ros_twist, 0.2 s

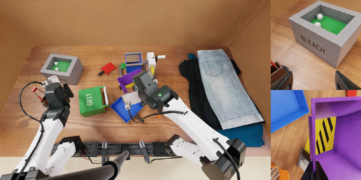R 257 -67 203, 53 26 -81, 71 37 59, 2. L 293 352 176, 75 49 -44, 52 -85 -6, 51. Camera -48 -50 805, 46 0 -89, 0 -100 0

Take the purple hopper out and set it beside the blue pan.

right_twist: {linear: {x: -0.076, y: 0.026, z: -0.121}, angular: {x: -0.14, y: 0.23, z: 0.36}}
right_gripper: {position: 0.000}
left_twist: {linear: {x: 0.036, y: -0.048, z: 0.000}, angular: {x: 0.00, y: 0.05, z: -0.43}}
left_gripper: {position: 0.050}
